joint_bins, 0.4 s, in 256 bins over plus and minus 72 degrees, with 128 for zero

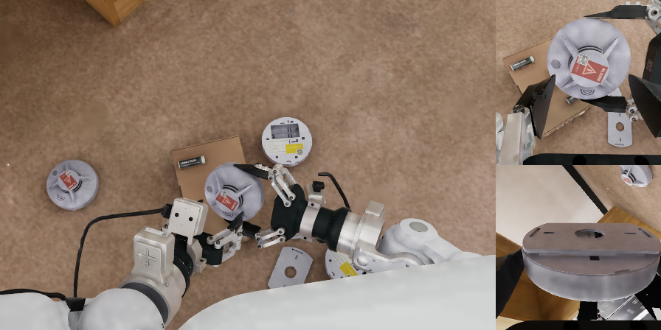R joints -63 58 -10 83 147 -32 -3, 364 25 216, 50 85 -17, -67 25 -70, 97. L joints 3 -35 87 -126 -75 -8 -46, 328 42 255, 56 -45 -70, -49 -86 16, 67. Camera 102 37 1192, 30 -5 -95, -16 -99 0

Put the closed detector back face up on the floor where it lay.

128 128 128 128 128 128 128 146 129 124 127 132 125 128 128 171
